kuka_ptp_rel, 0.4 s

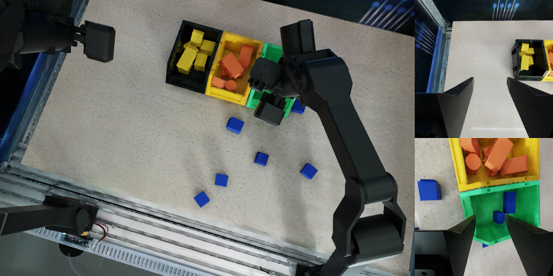R joints 25 122 109 -57 0 -55, 445 -95 122, 30 15 -94, 94 -19 27, 44. L joints 3 90 94 -60 2 4, 394 323 262, 56 -1 -83, -2 -100 0, 49. Camera 150 0 750, 19 5 -98, 26 -97 0

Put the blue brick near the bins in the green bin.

R: PTP_REL {A1 10.55, A2 8.60, A3 3.27, A4 -10.48, A5 0.10, A6 10.44}
R: GRIP(44.9)
L: GRIP(50.4)
